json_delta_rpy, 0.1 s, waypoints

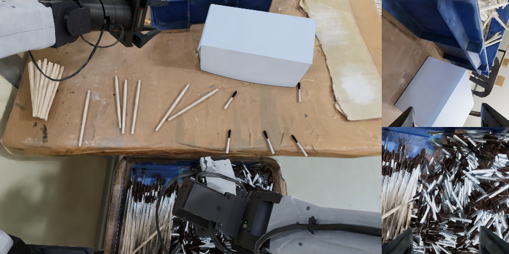R 127 -16 -30, 23 22 -95, 24 -96 -16, 59. L 487 106 132, 55 -63 -55, 47 -31 82, 58. Camera 59 10 553, 39 4 -92, 4 -100 -2

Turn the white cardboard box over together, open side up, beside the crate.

{"right": {"position": {"x": 12.3, "y": -30.5, "z": 17.9}, "rotation": {"roll": 1.3, "pitch": 4.0, "yaw": -6.6}, "grip": 0.61}, "left": {"position": {"x": -1.5, "y": -18.5, "z": -39.8}, "rotation": {"roll": -3.9, "pitch": 5.6, "yaw": 0.8}, "grip": 0.60}}
